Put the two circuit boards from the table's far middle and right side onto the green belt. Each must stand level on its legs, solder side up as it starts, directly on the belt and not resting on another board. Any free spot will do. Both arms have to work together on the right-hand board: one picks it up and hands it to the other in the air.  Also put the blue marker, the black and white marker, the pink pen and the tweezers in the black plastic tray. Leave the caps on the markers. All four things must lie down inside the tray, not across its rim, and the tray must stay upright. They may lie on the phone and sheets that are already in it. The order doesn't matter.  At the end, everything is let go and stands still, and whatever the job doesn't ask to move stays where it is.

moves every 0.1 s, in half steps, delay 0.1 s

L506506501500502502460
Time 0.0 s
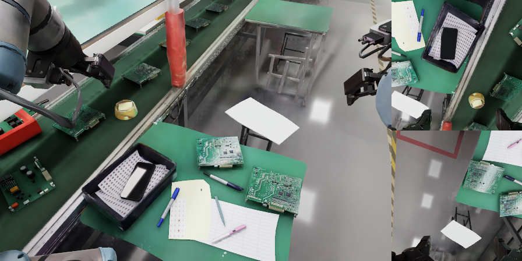C545 R591586360506589546401501512088 L437587378506588546401500513088

L512510499500506502460
L518516500498508504460
L520520500498510504490
L534532500497518506460
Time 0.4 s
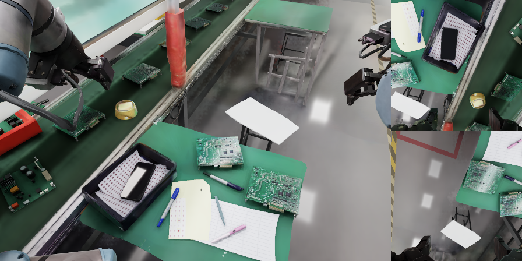C545 R591586360506589546401501512088 L438588378506588546401499514065

L548546500495526509470
L577570499492540513481
L599590500490554519481
L621610499487566523494
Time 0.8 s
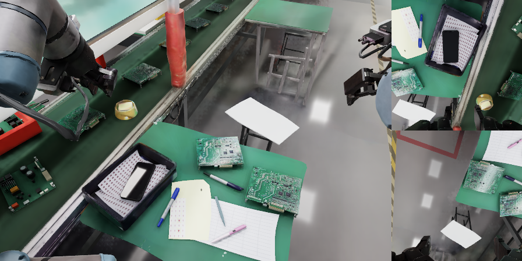C545 R591586360506589546401501512088 L444593378508590544403496524031

L635622499487576527500
L643630498486582529500
L648632496484586530500
L648632496484590532500
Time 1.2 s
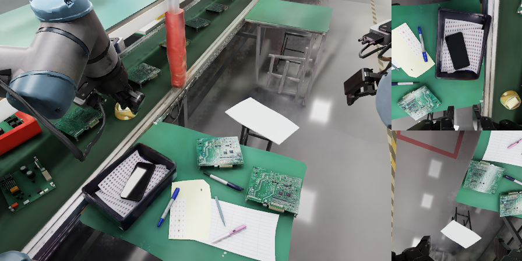C545 R591586360506589546401501512088 L462609379510593535418488556028

L646632496484590532500
L644632496484590532500
L643628498484590530500
L643628498484590530500
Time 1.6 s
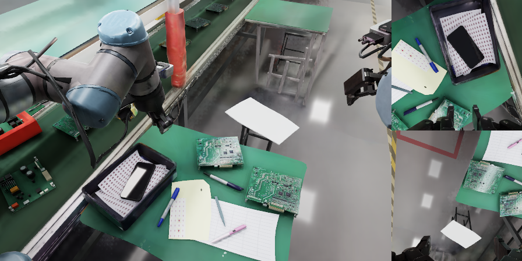C545 R591586360506589546401501512088 L477623378509596526442484580028

L643628498484590530500
L643630498484590530500
L645630498484590532500
L647634498484590532500
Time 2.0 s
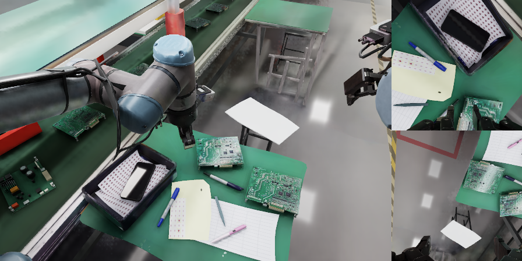C545 R591586360506589546401501512088 L496640378504599515483485597028

L652636497484590532500
L645632498484586530500
L639626497487580527500
L617606498489566523500
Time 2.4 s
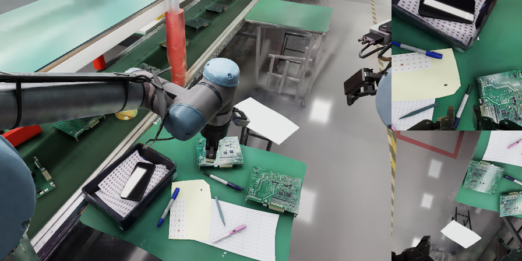C545 R591586360506589546401501512088 L511654378496599510517491598028

L595588498492552517500
L567562498494536513500
L544544499495524507500
L530528500497516506500
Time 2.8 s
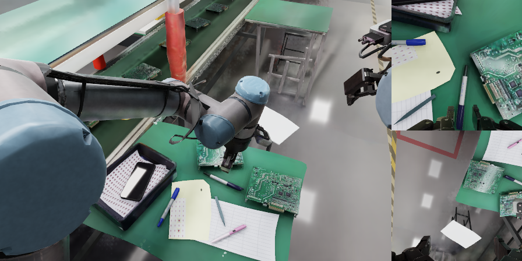C545 R591586360506589546401501512088 L524665378490599507540497592028

L520520500498510504500
L516516500498508504500
L514514500498506504500
L514512500498506502500
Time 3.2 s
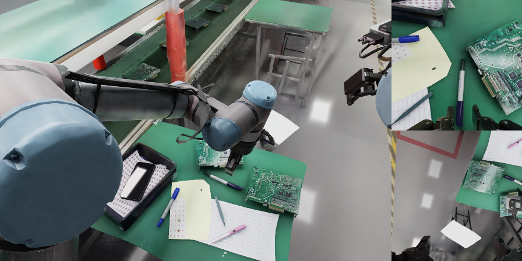C545 R591586360506589546401501512088 L526668378489599507544499590028

L512512499500506502500
L510508499
L508506501
L506504501
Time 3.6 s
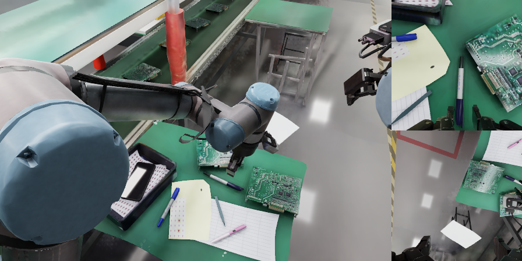C545 R591586360506589546401501512088 L528669377488599506546500589028

L504502500
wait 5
L492512503496502498500
L485522506495502493500
L470546512492504487500
L458566515488504480500
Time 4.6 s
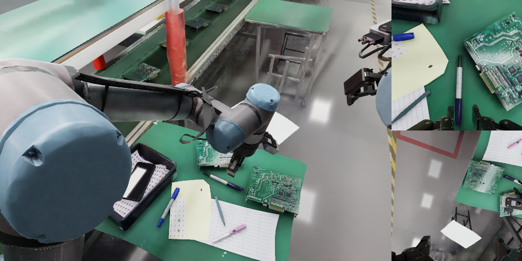C545 R591586360506589546401501512088 L528670378489599506548500588028

L456576517489504478500
L458582515488504480500
L469574510492502485500
L479566505495502491500
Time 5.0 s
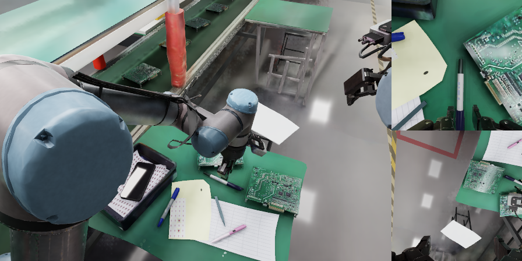C545 R591586360506589546401501512088 L523680380498600501549500587028

L488552503
L492542501
L496532500
L496524500
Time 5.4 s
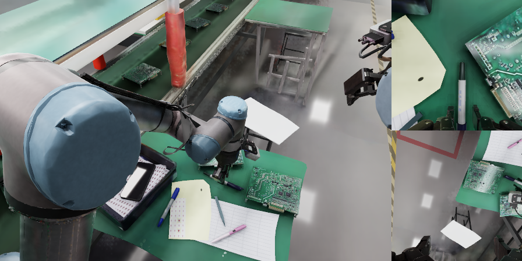C545 R591586360506589546401501512088 L521686381500600500550500587028

L498518498
L498512498
L498508498498498500472
L498506498498498500472
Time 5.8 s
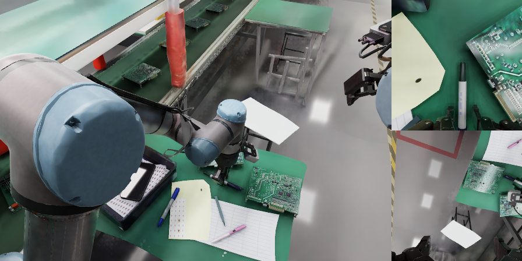C545 R591586360506589546401501512088 L521688381500600500550500587028

L498504498498500500472
hold
L498502500500500500487
L498500500500500500489
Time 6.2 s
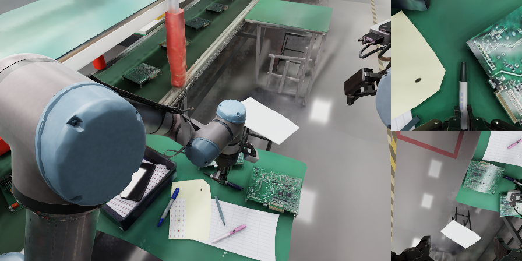C545 R591586360506589546401501512088 L521688381500600500550500587011

L498500500500500500489
L498486500500500500489
L498470500
L498436500
L500402500
L482372502504490500490
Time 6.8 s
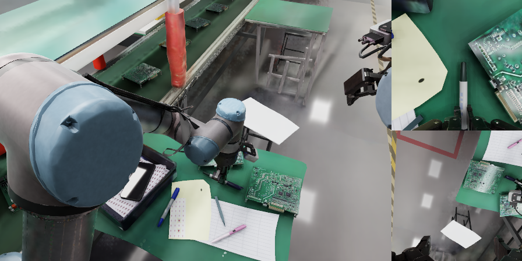C545 R591586360506589546401501512088 L521686380500600499550501587011

L460350501506480501490
L412376497512458501490
L371408496518440504490
L340444492522424505490
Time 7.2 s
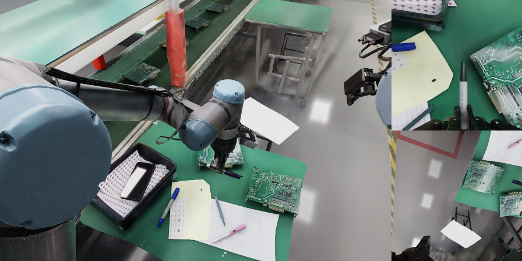C545 R591586360506589546401501512088 L514669380499600502540498592011

L322468492526414505490
L315480493528408505490
L311486493528406505490
L312488491528406505490
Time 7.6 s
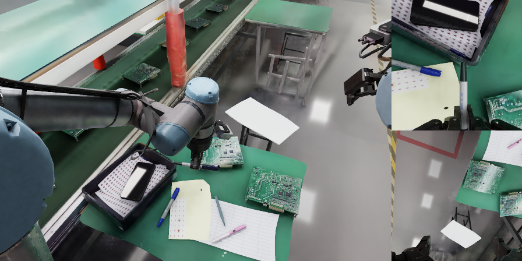C545 R591586360506589546401501512088 L496666379495599510510491599011

L314488491528406505490
L314490491528406505490
L312490491528404505490
L310490491528404505490
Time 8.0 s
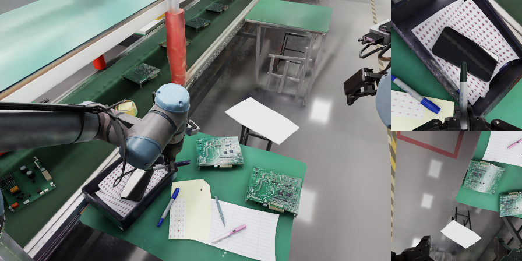C545 R591586360506589546401501512088 L473665378487598517471480594011

L308490490527404507490
L312504491525410507490
L317520494524416505490
L353556498518436504490
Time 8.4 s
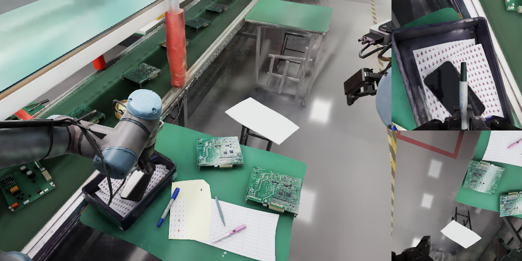C545 R591586360506589546401501512088 L450664377477595520439470573011

L387588504514454504490
L425600507508472501490
L451604508504484500490
L469588508502492500490
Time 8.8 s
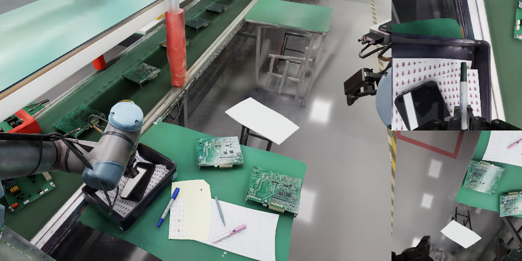C545 R591586360506589546401501512088 L435673378472594520425465556011

L481572508
L489548505502500500514
L494530503502500500512
L498516504502500500512
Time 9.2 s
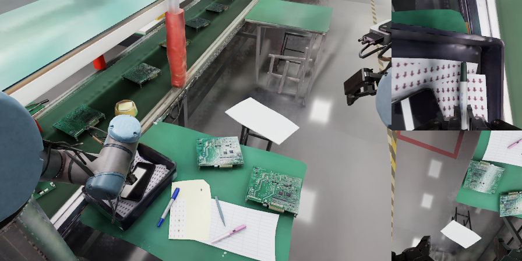C545 R591586360506589546401501512088 L433683378471594520423465554011

L498506502502500500512
L500502502
hold
hold
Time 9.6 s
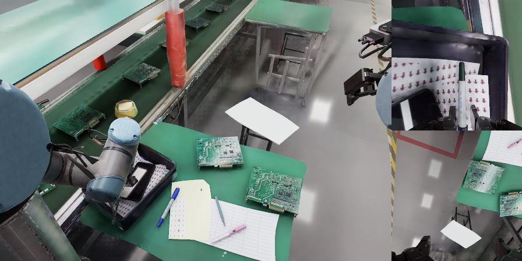C545 R591586360506589546401501512088 L432684378471593520423465553023

hold
hold
L502484498
L504470497
L511438493
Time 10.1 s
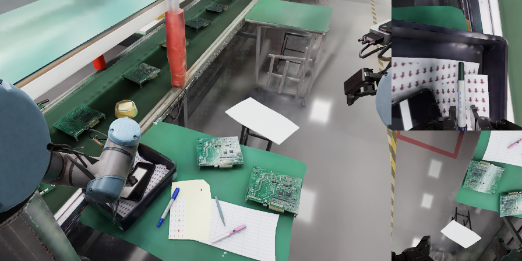C545 R591586360506589546401501512088 L432684378471593521423464553023

L517410492
L555400481493494495505
L590400469485488488505
L634428458476480481505
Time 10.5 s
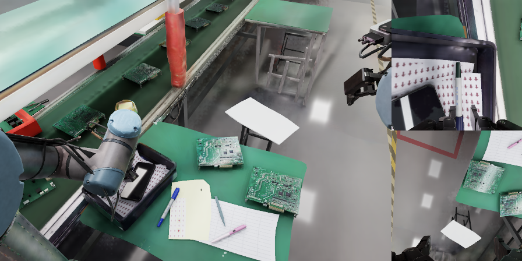C545 R591586360506589546401501512088 L435675377471594520423465553023

L667454450469474474505
L684478446465472470500
L694494443463470469500
L680502448465472472500
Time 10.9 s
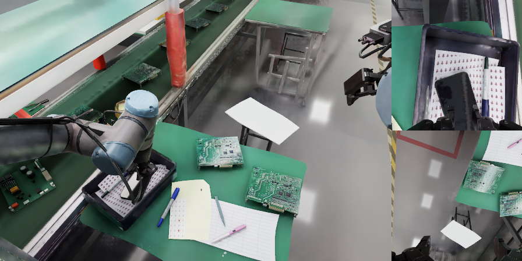C545 R591586360506589546401501512088 L453669372479598507415479549028

L665504452469474474500
L630504462474478481500
L600504470480482483500
L569502478487488488500
